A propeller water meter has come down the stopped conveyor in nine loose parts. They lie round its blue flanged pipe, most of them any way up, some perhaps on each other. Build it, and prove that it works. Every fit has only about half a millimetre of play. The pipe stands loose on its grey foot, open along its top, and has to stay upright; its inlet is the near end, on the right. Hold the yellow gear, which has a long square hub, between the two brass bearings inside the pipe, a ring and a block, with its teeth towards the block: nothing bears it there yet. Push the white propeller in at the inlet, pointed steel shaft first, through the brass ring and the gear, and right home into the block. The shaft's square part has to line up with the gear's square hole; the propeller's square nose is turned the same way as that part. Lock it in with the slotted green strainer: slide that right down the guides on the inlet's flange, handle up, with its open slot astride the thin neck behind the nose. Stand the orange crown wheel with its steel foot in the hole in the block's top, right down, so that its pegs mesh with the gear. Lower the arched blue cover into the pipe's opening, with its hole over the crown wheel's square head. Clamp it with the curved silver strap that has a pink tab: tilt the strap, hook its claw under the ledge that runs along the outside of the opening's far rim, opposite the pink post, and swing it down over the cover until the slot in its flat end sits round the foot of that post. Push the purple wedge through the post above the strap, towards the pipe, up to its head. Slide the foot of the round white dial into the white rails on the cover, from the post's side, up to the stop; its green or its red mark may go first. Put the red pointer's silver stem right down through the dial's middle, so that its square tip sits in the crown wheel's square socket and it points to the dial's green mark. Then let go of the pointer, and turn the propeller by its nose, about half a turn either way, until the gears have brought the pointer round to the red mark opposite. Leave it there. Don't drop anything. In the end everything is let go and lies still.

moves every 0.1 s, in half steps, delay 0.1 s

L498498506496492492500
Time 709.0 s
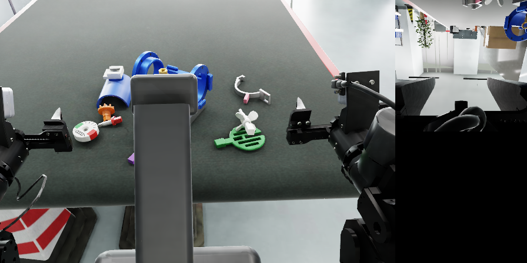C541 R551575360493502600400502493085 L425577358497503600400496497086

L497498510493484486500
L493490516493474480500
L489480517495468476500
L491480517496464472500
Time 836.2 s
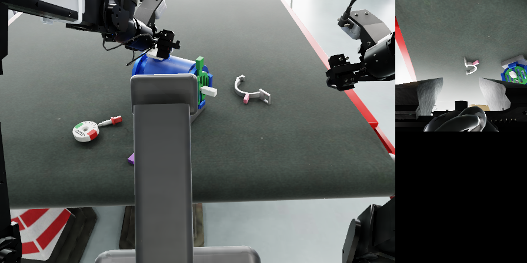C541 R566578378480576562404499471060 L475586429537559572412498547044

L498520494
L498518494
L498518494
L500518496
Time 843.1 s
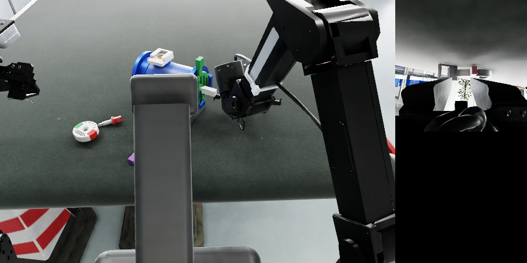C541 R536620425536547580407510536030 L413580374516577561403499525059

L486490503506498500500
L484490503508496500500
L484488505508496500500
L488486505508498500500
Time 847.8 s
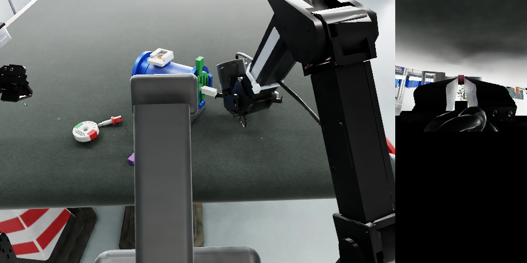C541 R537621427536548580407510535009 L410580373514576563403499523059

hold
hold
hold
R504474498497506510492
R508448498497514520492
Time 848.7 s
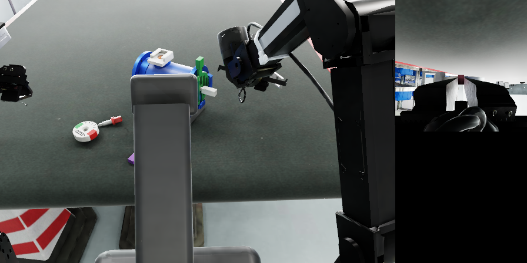C541 R538603427537556574413492549009 L410580373514576563403499523059

R489454485488522537492
R487454485488524537492
R485456485488524537492
R485460485488524537492
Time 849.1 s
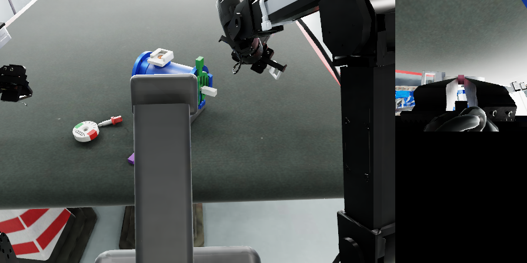C541 R535593426533568566426475562009 L410580373514576563403499523059

R481464485488524537492
R479464485488524535492
R475474484488524535492
R473478482486524535492
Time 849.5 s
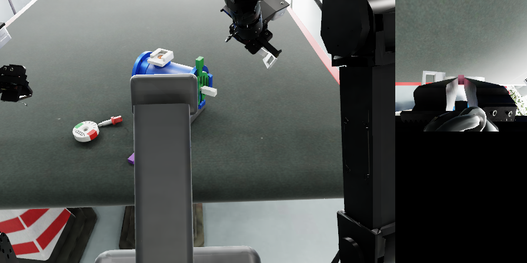C541 R531582425524577559446460574009 L410580373514576563403499523059

R469480482486524535492
R467480482486524535492
R463484484486524537492
R461488484486522537492
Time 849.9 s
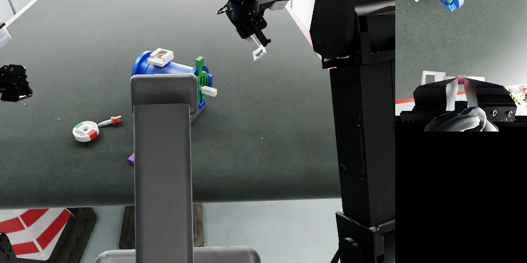C541 R524575424514584553468453583009 L410580373514576563403499523059

R459490482486522535492
R457490481486524535492
R455492483486524535492
R451496483484524535492
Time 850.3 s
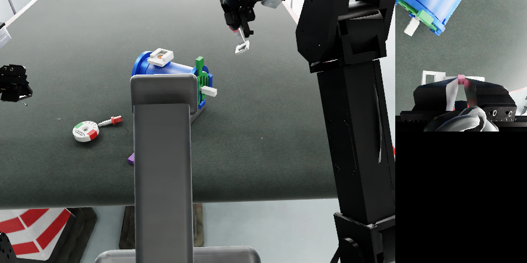C541 R517570423503587549489452587009 L410580373514576563403499523059

R449500483484524535492
R447504481484522535492
R445504483486522535492
R443504485486524537492
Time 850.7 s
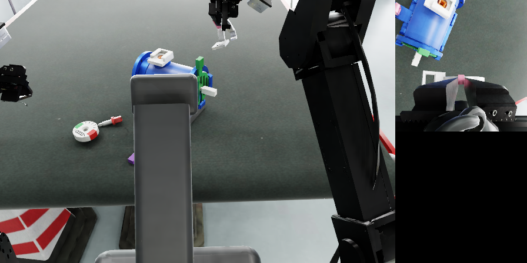C541 R506568421488589545516457589009 L410580373514576563403499523059

R437508486486524537492
R433512486486524537492
R426518490488522535492
R428518492490520533492
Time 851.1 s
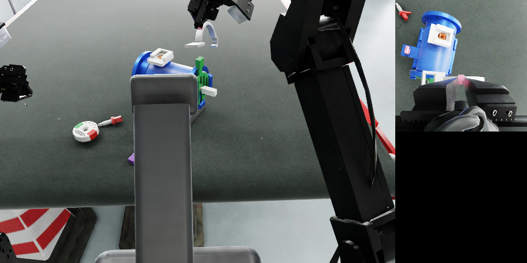C541 R495570420477588542535467588009 L410580373514576563403499523059

R452506493493514524492
R466512496495510518492
R476524497495508514492
R476530497495506512492
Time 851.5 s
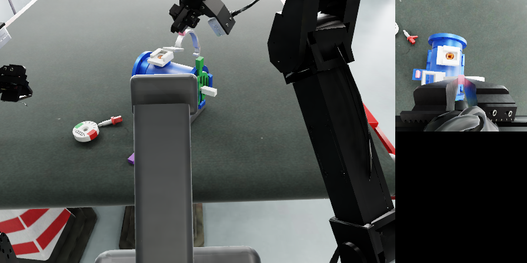C541 R487573419470586542546474585009 L410580373514576563403499523059

R478520497495504510492
R486516495498502508492
R492516494
R494518496
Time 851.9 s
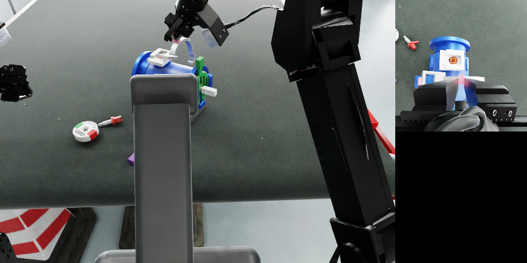C541 R485577419468585543548476584009 L410580373514576563403499523059

R496516498
R498516496
R498518494
R498512494
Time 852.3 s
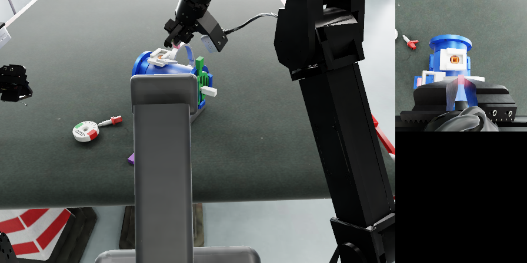C541 R484580419468584543549476584009 L410580373514576563403499523059

R498504496
R498500496
R498500496
R498502494
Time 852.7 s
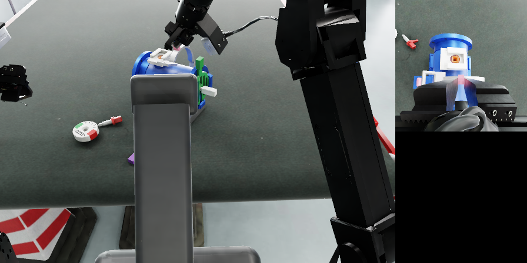C541 R484580419468584543549475584009 L410580373514576563403499523059

R498502494
R500504494
R500504496
hold
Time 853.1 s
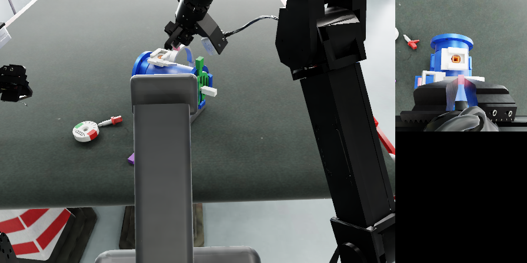C541 R484580419467585542548476584009 L410580373514576563403499523059

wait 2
R502506498
R504510498498498498492
R504514500
R502518500
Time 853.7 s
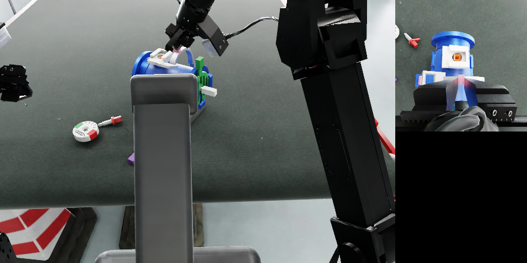C541 R485582418468585541548477585009 L410580373514576563403499523059

R500522500
R498522498
R494510496
R490498493
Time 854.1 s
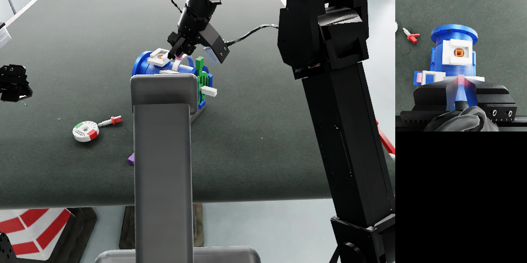C541 R485586418468586540547478585009 L410580373514576563403499523059

R488494491
R489496489
R493500490508502496492
R494502492514502493492
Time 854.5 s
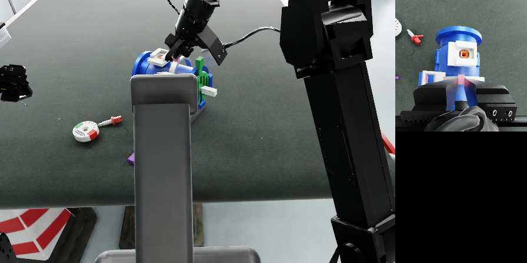C541 R484586415469585542547476585009 L410580373514576563403499523059

R494500498516502493492
R492502498516502493492
R492502498516500493492
R494500498514500493492
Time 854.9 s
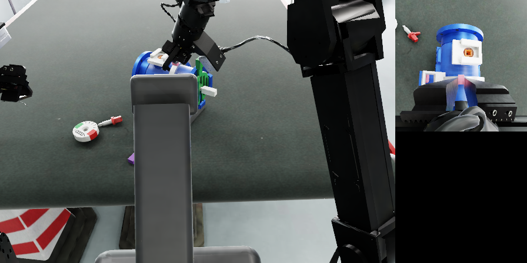C541 R483588414473583548547468582009 L410580373514576563403499523059

R496496500510500497492
R498494502506500498492
R498494504
R498494502
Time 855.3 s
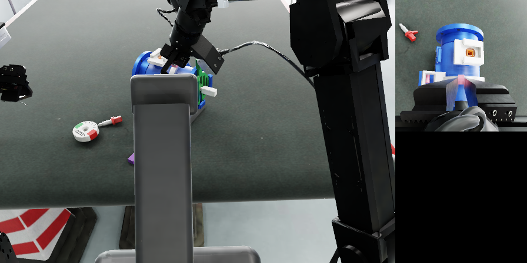C541 R483588413474582551546465581009 L410580373514576563403499523059

R498494502
R498494502
R500494502
R500496502
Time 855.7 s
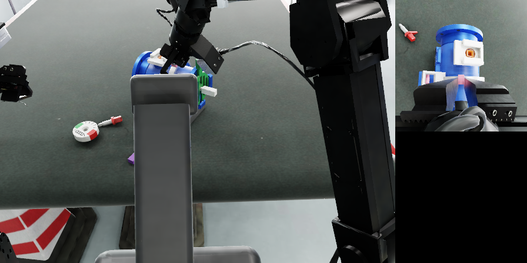C541 R483588414474582551546464581009 L410580373514576563403499523059

hold
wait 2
R498502498504500498492
R496506496508500494492
R496508494510500495492
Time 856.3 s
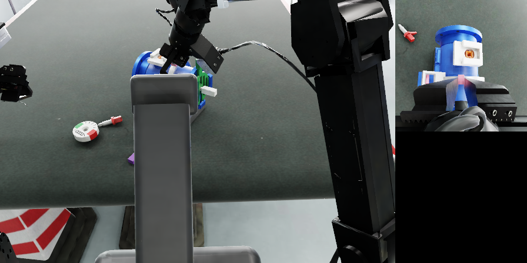C541 R482588413475580554545460580009 L410580373514576563403499523059

R496508494510500495492
R494506496510500495492
R494506496512500495492
R496508494512500495492
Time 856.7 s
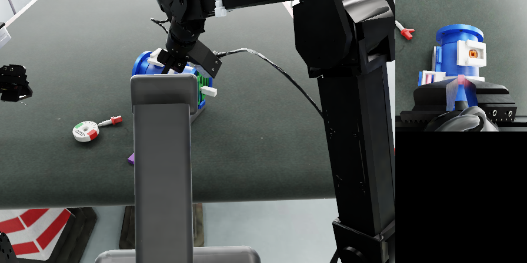C541 R481589412478577560544453576009 L410580373514576563403499523059

R496510494510500493492
R498510494510500493492
R498510494510500493492
R498510494510500493492
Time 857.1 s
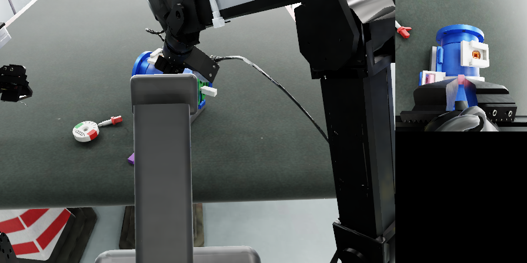C541 R481591411481573565542446573009 L410580373514576563403499523059

R498510494510500493492
R498510494510500493492
R498510496510500493492
R498512496510498493492
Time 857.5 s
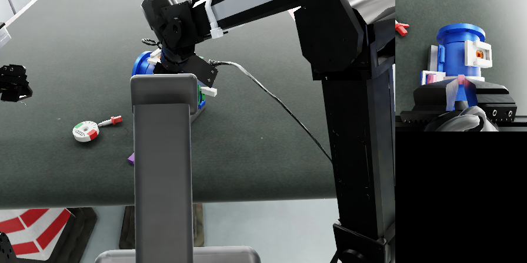C541 R480592410484569570540439569009 L410580373514576563403499523059

R498512494510498495492
R500508496506500494492
R498508498502498494492
R500508498500498494492
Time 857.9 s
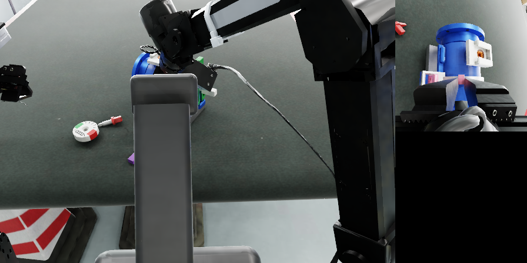C541 R480593410484566573540436566009 L410580373514576563403499523059

R500508498
R500508498
R500508498
R500508498
R500508498
R502506498
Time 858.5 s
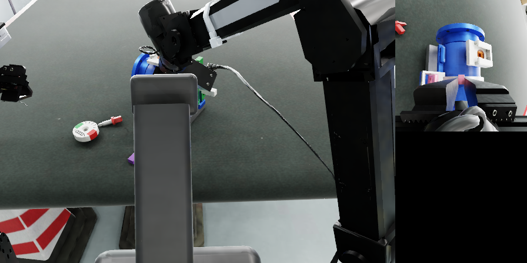C541 R480593410485566574539436566009 L410580373514576563403499523059

R502506498
R502506500
R502506500
R502506498
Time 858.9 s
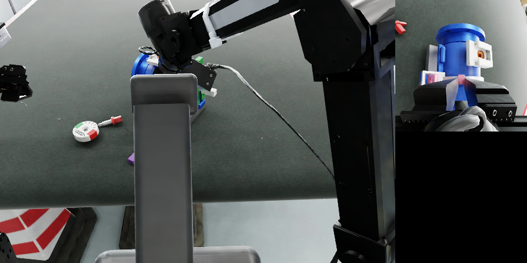C541 R480593410485566574538435566009 L410580373514576563403499523059

R502504498
R502504500
R502504500
R502504500
R502504498
R502504498
R502502500498500500514
R500500500500500500512
R494500498498498502508
R492490500500500506500
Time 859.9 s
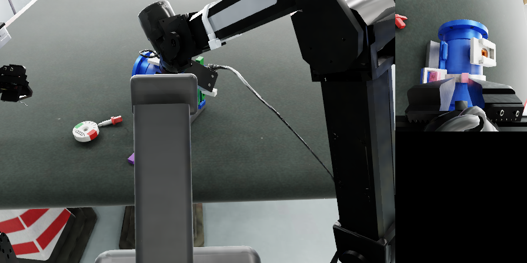C541 R481594410487567573535434566020 L410580373514576563403499523059

R495478488500500508500 L520522497504504500500
R497468476500500508500 L540542494510508499500
R497468476502500508500 L536536496508508498500
R500466474502496506500 L536532498510508499476
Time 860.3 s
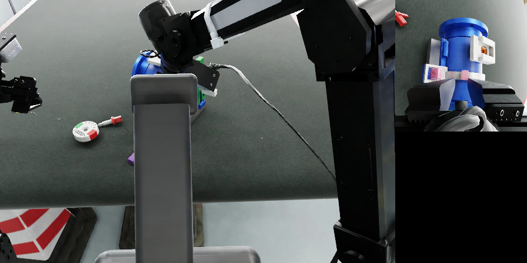C541 R482593407488567573534434566020 L415586372517574565403499526059

R506464472502492504500 L546540497514510497476
R510460471502490502500 L554552493514512495486
R505462484504494504500 L534530500510506497500
R513470491504492500500 L534528502512506499500
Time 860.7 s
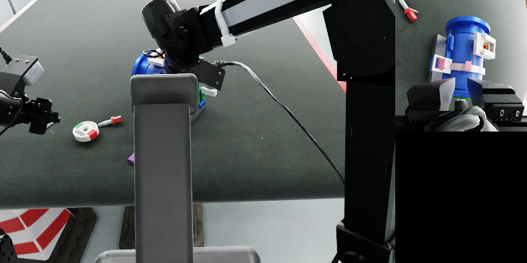C541 R485590402486568572527433569020 L425595371523569569405499533036

R523476491504486494500 L544538499514508499500
R529472492506482492500 L552552493512510497500
R516472495506488498500 L530530500510506499500
R514472497508486498540 L530528500512504499500
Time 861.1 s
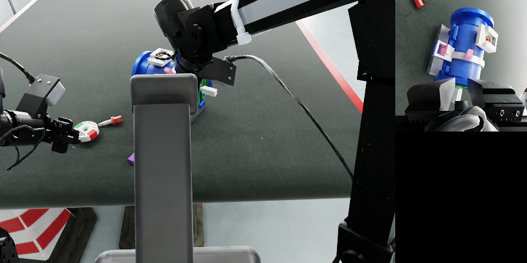C541 R490589400486569571516431570020 L432602369528565571407499538036

R520474495508484494540 L540538496514506499500
R528472494508482492526 L551550493514508499500
R514470497508486498507 L530528502512504499500
R514472499508486496500 L530524504514504499500
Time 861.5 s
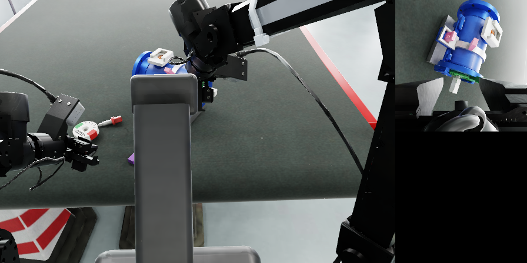C541 R496589398485569571502429570060 L441611367533560573410498543036

R520472495508484494500 L540536498514506499500
R528472494508482492500 L549548493514508499500
R516472499508486498500 L530524502514504499500
R518472497508484494500 L527516522516502497500
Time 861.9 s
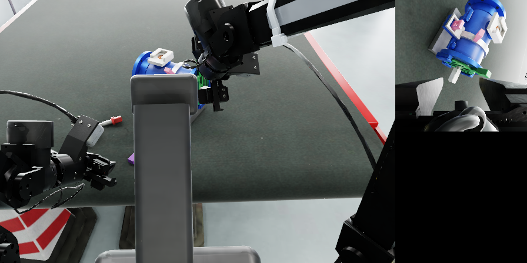C541 R502588396484570570488428569060 L449619366538556573412496548036

R529472492509478488500 L536532530512502499500
R528470494509480490500 L533530526510502499500
R533472492509478488500 L515502521512498499500
R541474486509472483500 L502492508508496498500
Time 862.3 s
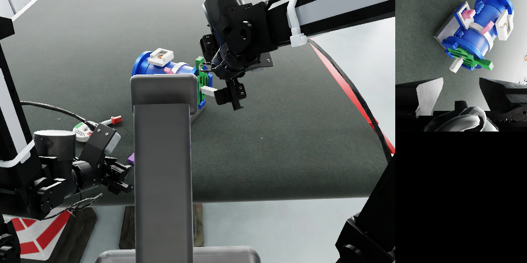C541 R508587394482570569471429565060 L455624370540552575414494550036

R549472485511470479500 L496496500
R549472487511468479500 L496502498
R549472487511466479500 L496504496
R549472485511466479500 L496502496
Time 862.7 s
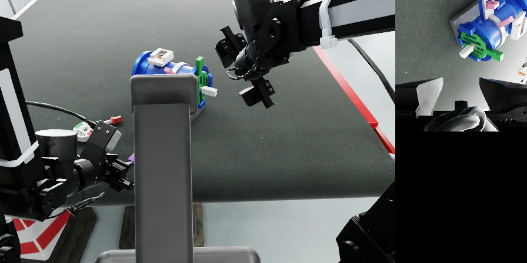C541 R520586391482572567447435555060 L455624371540551576413494549036

R547472485511466477500 L496502496
R547472485511466477500
R547472485511466477500
R547474485511466479500
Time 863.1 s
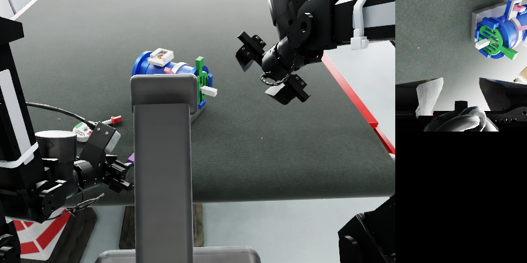C541 R531585388481574565426445540060 L454624370539551577413494549036

R547474487513466477500
R549472487513466477500
R549470487513466477500
R549472485513466477500
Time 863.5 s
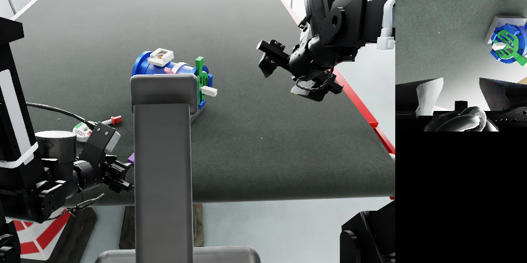C541 R542584384481575563411459522060 L454624370539551577413494549036

R547472487513464477500
R547470487516464475500
R547470489516464475500
R545466491515466477500
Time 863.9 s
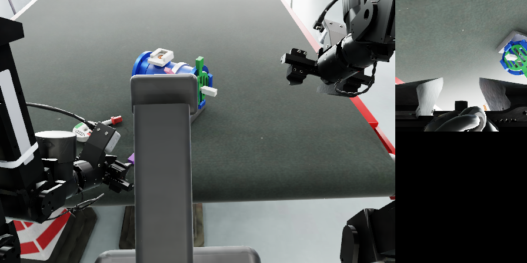C541 R555583380481578560403478498060 L454624370539551577413494549036

R524470497513478487500
R520470499513480489500
R522470499515480489500
R524470499515482489500
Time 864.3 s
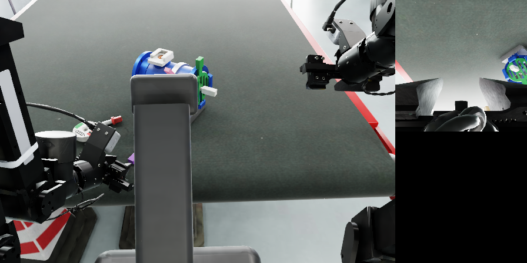C541 R560583378482578559402487487060 L454624370539551577413494549036

R514470501512486493500
R510468503512488495500
R508470504512490497500
R508472504512490499500
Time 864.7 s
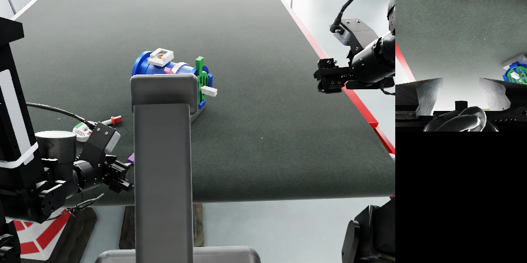C541 R564582377482579559403495478060 L454624370539551577413494549036

R508472504512492499500
R508474504512492497500
R506474506512492497500
R502472508512496501500
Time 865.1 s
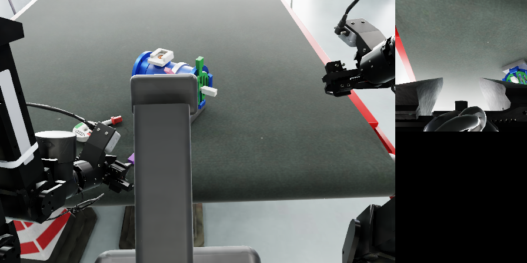C541 R567582376483579559404499473060 L454624370539551577413494549036

R495472510512498505500
R493474510512500507500
R493474512510500505500
R493474512510500505500
